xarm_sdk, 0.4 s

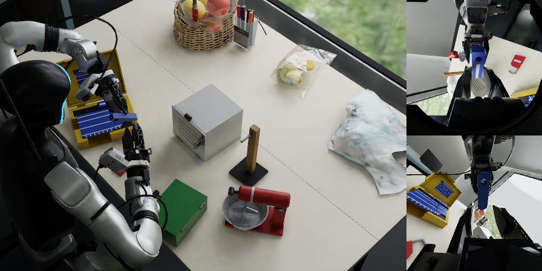R 230 -5 179, 47 81 35, 38 -54 75, 34. L 232 36 206, -3 -82 -57, -38 54 -75, 20. Camera -203 -794 1200, 42 49 -76, 77 -64 0
right.set_servo_cartesian([229.9, -5.0, 179.2, 65.3, -33.9, 164.3])
right.set_gripper_position(350)
left.set_servo_cartesian([231.7, 35.6, 206.5, -127.4, -19.1, -168.3])
left.set_gripper_position(213)

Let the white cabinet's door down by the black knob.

right.set_servo_cartesian([248.0, -9.4, 173.0, 62.1, -42.8, 159.3])
right.set_gripper_position(399)
left.set_servo_cartesian([231.1, 70.4, 186.2, -136.0, -11.5, -170.4])
left.set_gripper_position(96)
